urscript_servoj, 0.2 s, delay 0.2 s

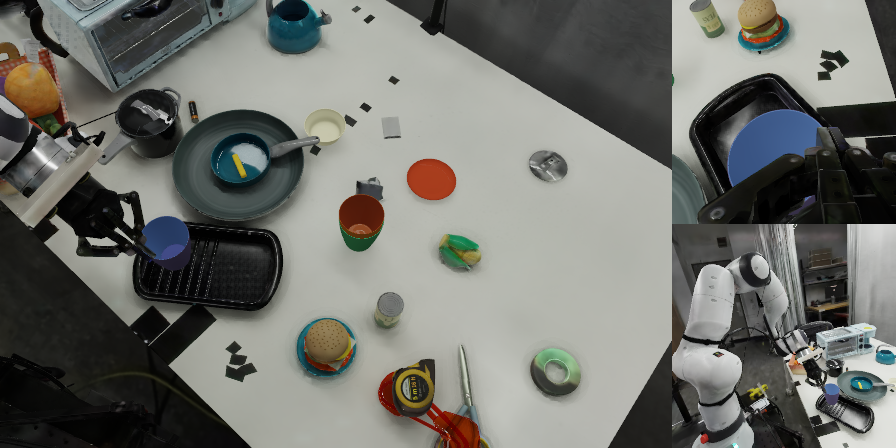R joints 30 28 -11 -131 -47 120 -9, 421 -21 124, -12 -79 -61, -94 29 -19, 4. Camera 192 -431 929, 43 17 -88, 39 -92 1
servoj([0.5265, 0.4949, -0.1927, -2.2824, -0.8250, 2.0876, -0.1522])
rq_move(244)

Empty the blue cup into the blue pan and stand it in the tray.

servoj([0.5331, 0.5024, -0.1955, -2.2731, -0.8197, 2.0570, -0.1537])
rq_move(254)
